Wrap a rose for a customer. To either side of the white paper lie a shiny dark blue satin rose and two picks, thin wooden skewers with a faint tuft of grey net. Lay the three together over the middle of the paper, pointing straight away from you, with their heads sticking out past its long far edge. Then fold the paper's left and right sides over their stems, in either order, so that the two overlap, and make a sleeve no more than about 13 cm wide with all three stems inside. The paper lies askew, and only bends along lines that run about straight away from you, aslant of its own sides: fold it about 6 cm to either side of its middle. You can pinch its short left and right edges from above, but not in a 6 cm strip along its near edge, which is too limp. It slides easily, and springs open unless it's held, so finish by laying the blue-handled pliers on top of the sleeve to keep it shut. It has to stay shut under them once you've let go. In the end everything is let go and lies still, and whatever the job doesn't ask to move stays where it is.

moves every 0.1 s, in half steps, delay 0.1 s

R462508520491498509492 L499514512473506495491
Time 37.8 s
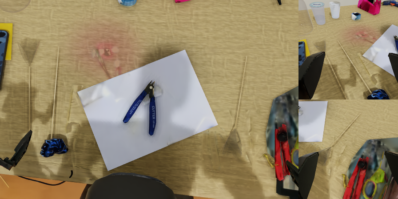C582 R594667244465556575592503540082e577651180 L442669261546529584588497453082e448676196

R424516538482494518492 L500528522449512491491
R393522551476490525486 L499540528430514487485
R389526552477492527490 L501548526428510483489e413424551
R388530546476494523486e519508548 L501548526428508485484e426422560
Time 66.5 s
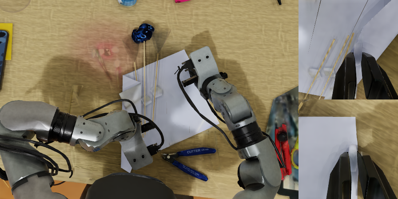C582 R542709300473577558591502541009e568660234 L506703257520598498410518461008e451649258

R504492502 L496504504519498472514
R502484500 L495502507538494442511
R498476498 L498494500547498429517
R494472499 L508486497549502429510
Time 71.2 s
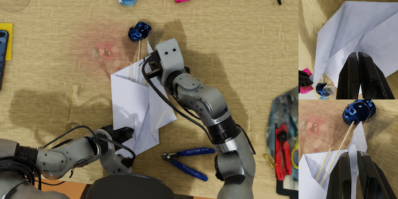C582 R515699302456567560589521541009e557664239 L503704256558576528433564462003e435654242

R501512494 L557456488511490505500
R500506496 L573470506517488506500
R500504496 L562500518515490505500
R500504496 L532534519507490507500
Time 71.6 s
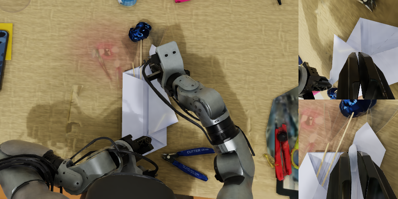C582 R515702301457569559589521540009e557665238 L515698252556577531433564463003e445668242

R500504496 L512548515503494506500
L511544507
R502504498483500526514 L502532500e496510482
R504506498463500552511 L502514498e499508486
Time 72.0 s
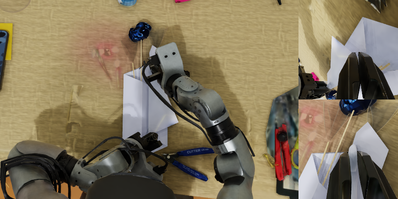C582 R515702300456569557588523541010e557665238 L517704254553577536433564462003e450673242

R510506499453502565517
R510500501455504565509
R502494498470504543521
R495492494484504520517
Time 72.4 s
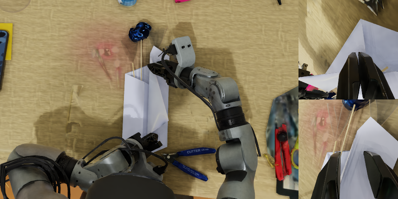C582 R516703300432561541573562529035e557660242 L518705254553577535433564462003e450673240

R483486492495500507525
R481486490496500502517
R485490492498500502509
R491494493
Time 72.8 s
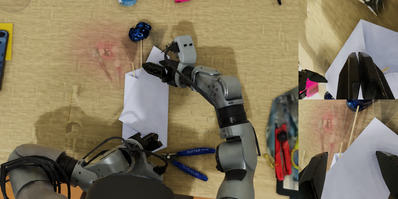C582 R515701300431560541572564527059e557660243 L518705254553577535432563462003e450673240

R494496497
R496496498
R496496498
R496496498
